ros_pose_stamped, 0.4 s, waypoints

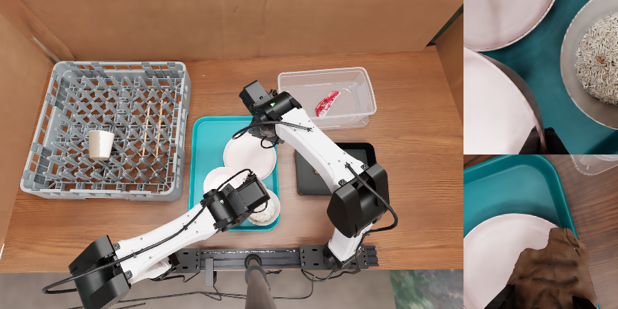R 365 -67 158, 24 -6 -97, -35 -94 -3, 28. L 169 35 113, 31 -10 -95, -72 -67 -17, 4. Camera 38 30 914, 32 2 -95, -3 -100 -3
right_pose: {position: {x: 0.3646, y: -0.0670, z: 0.1584}, orientation: {x: 0.976, y: -0.176, z: 0.126, w: 0.010}}
right_gripper: {position: 0.0283}
left_pose: {position: {x: 0.1693, y: 0.0350, z: 0.1129}, orientation: {x: -0.898, y: 0.407, z: -0.164, w: 0.020}}
left_gripper: {position: 0.0037}

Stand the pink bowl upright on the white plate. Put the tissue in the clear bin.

right_pose: {position: {x: 0.4574, y: -0.1583, z: 0.1962}, orientation: {x: 0.987, y: -0.026, z: 0.161, w: -0.016}}
right_gripper: {position: 0.0000}
left_pose: {position: {x: 0.2672, y: -0.0294, z: 0.0883}, orientation: {x: -0.896, y: 0.415, z: -0.155, w: 0.030}}
left_gripper: {position: 0.0000}
